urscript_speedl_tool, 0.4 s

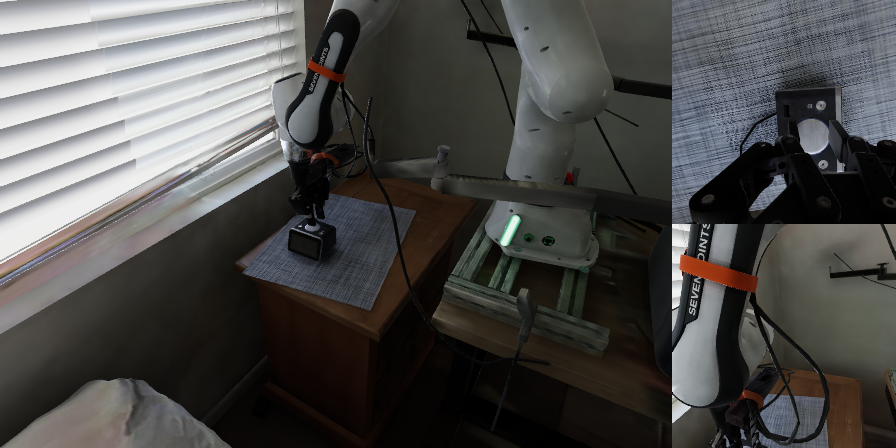R -49 583 893, 15 98 -10, -57 1 -82, 32. Camera 685, 0 56 83, 100 0 0

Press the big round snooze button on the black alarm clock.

speedl(in_tool([-0.006, -0.001, 0.024, -0.01, 0.00, 0.00]), a=5)
rq_move(255)
